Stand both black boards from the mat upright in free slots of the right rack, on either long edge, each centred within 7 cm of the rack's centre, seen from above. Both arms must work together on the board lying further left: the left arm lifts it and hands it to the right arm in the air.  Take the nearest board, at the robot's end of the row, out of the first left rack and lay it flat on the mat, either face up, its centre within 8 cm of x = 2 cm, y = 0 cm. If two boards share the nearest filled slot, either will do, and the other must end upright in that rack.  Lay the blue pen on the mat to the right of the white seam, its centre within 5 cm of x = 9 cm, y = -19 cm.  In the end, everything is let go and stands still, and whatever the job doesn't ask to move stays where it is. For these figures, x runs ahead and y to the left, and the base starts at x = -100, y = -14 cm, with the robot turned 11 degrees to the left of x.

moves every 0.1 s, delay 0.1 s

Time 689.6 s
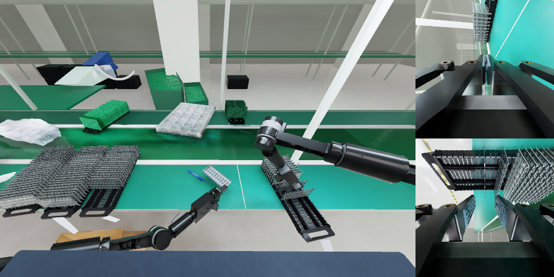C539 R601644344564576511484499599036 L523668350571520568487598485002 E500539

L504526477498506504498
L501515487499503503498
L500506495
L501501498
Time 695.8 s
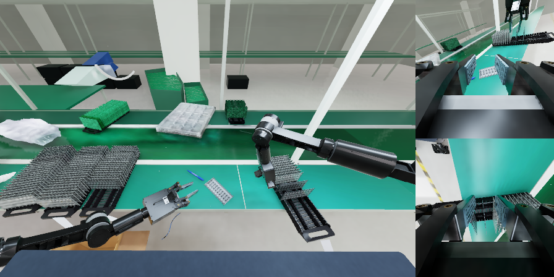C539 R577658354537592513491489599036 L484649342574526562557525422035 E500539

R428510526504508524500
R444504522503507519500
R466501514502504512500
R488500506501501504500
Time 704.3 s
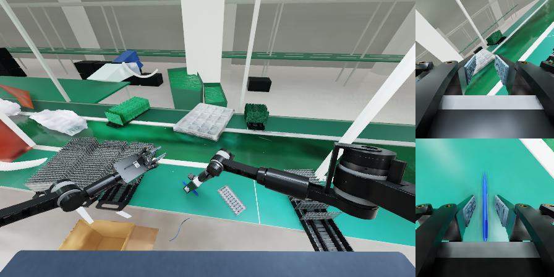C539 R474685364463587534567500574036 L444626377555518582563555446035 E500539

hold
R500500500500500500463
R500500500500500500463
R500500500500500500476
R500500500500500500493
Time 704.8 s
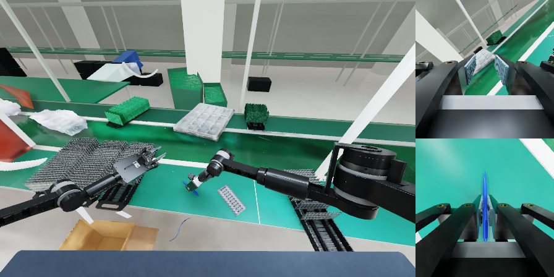C539 R474685364463587534567500574007 L444626377555518582563555446035 E500539

R500500500500500500493
R500500500500500500493
R500497500
R500495499
R500486499
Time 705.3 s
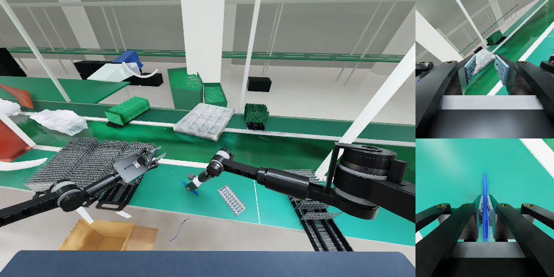C539 R474685364463587534567500574007 L444626377555518582563555446035 E500539

R500478500
R500469502
R500463501
R501478501
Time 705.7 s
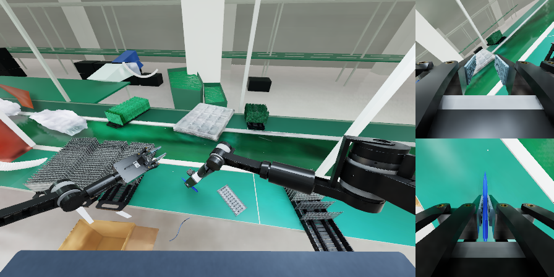C539 R474674364463587534567500574008 L444626377555518582563555446035 E500539

R501494501
hold
hold
hold
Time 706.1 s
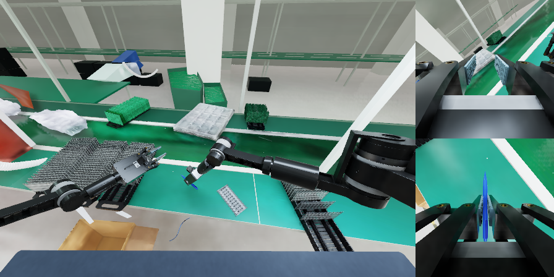C539 R474670364463586534567499574008 L444626377555518582563555446035 E500539

R502501500
R507502498499503499493
R514504496497506499493
R521506494496507498493
R528507493496510498493
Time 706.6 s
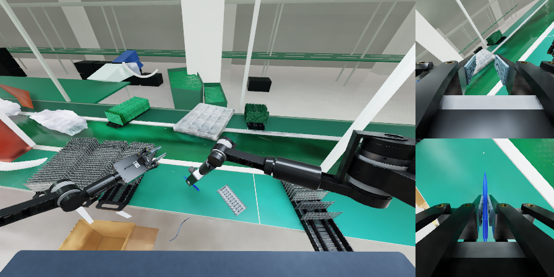C539 R478671362466588533572501570008 L444626377555518582563555446035 E500539

R534506492496512498493
R539506490495514497493
R544506490496516496493
R546504490497517496493
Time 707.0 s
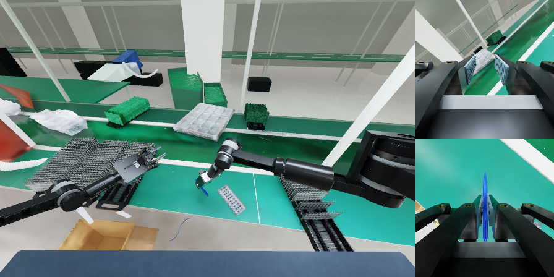C539 R493674358476591533585503553008 L444626377555518582563555446035 E500539

R549502490497518497492
R551501489498519497492
R551499489500520497492
R550497490501519497492
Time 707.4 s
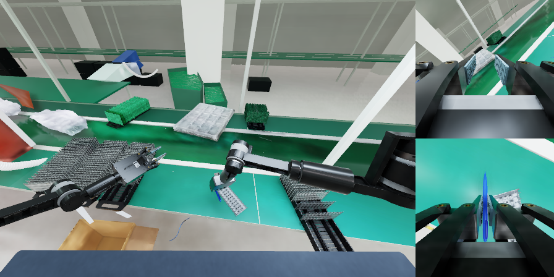C539 R514675353490593535597501526008 L444626377555518582563555446035 E500539

R548495489502518498492
R546493490502518498492
R542493491503517498492
R537492492503515499492
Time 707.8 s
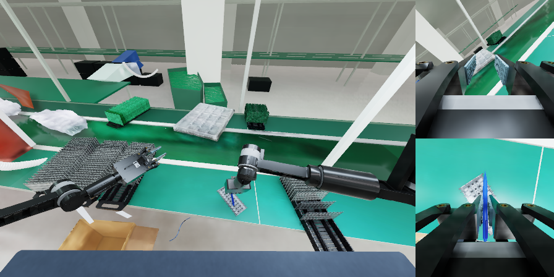C539 R534673348503592538600498498008 L444626377555518582563555446035 E500539

R530492492503513500492
R525493494503511499492
R518495495502507499492
R510497497502504500492
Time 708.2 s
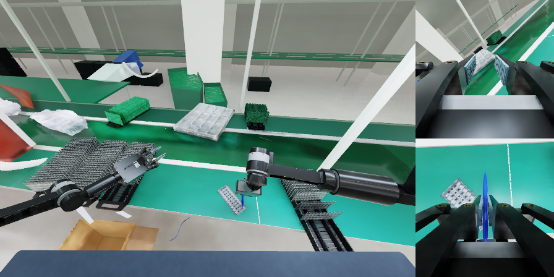C539 R546670345511591541598497479008 L444626377555518582563555446035 E500539

R504499499
hold
hold
hold
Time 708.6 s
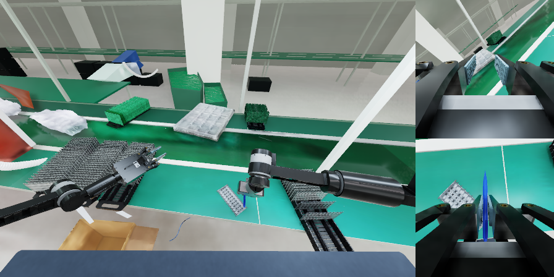C539 R548669345512590542597498476008 L444626377555518582563555446035 E500539

hold
R509503500500503500492
R531510497501512500492
R556517491502522500492
R572520485503527499492
R575519482504527498492
